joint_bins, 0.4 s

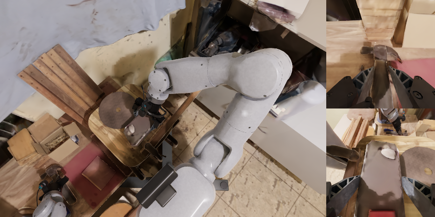R joints -103 58 91 -126 85 -9 46, 280 -110 260, -5 57 -82, 100 9 0, 81. L joints 28 -6 10 -104 -94 11 19, 434 379 23, 64 -2 -76, -2 -100 0, 34. Camera 74 -28 1038, 24 -23 -94, -70 -72 0

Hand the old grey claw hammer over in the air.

134 128 125 131 129 128 136 255 107 166 107 80 127 164 129 0
